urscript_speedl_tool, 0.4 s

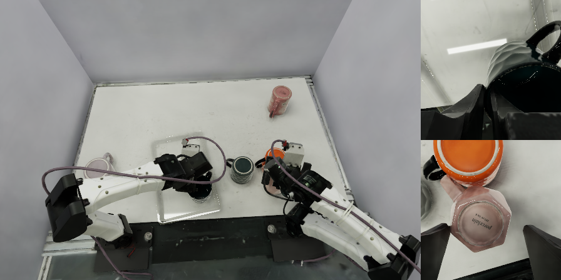R 249 808 313, 18 74 65, 97 -5 -22, 84. L -91 814 286, 3 92 40, 99 1 -10, 6. Camera 919, -1 86 51, 100 1 0

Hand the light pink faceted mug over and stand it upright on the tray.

speedl(in_tool([-0.035, 0.000, 0.062, 0.01, -0.01, 0.00]), a=5) # right
rq_move(0) # right
speedl(in_tool([-0.015, 0.000, 0.029, 0.00, 0.00, 0.00]), a=5) # left
rq_move(255) # left
